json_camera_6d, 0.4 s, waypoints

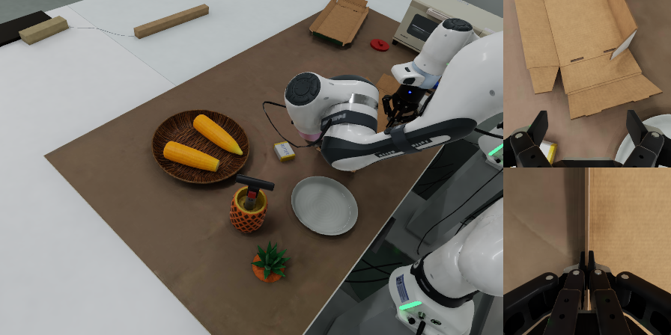R 461 -144 1105, -19 66 73, -79 -55 29, 4. L 202 -57 940, 31 27 91, 58 71 -40, 88. Camera 761, 13 -60 -79
{"right": {"position": [0.461, -0.144, 1.105], "rotation": [-0.589, 0.521, -0.618, -0.786, -0.546, 0.290], "gripper": 0.004}, "left": {"position": [0.202, -0.057, 0.940], "rotation": [0.756, -0.652, -0.063, 0.579, 0.710, -0.400], "gripper": 0.088}}

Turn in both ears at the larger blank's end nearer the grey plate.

{"right": {"position": [0.460, -0.126, 1.119], "rotation": [-0.609, 0.499, -0.616, -0.772, -0.552, 0.316], "gripper": 0.000}, "left": {"position": [0.189, -0.032, 0.997], "rotation": [0.815, -0.570, -0.109, 0.455, 0.744, -0.489], "gripper": 0.088}}
